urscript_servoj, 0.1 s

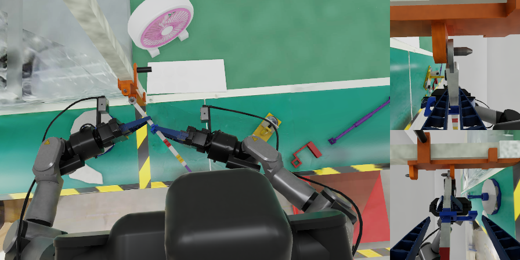R joints -10 -29 44 -89 35 -31 51, 300 94 165, 36 93 1, 1 0 -100, 88. L joints -7 42 -20 -76 -34 -67 -61, 335 130 182, 34 -94 -1, 0 -1 100, 14. Camera 129 3 1147, 17 -1 -99, -8 -100 0
servoj([-0.1786, -0.5002, 0.7614, -1.5592, 0.6159, -0.5402, 0.8861]) # right
rq_move(34) # right
servoj([-0.1191, 0.7377, -0.3467, -1.3196, -0.5971, -1.1670, -1.0649]) # left
rq_move(220) # left

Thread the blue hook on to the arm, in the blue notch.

servoj([-0.1816, -0.4914, 0.7644, -1.5522, 0.6180, -0.5376, 0.8840]) # right
rq_move(135) # right
rq_move(255) # left
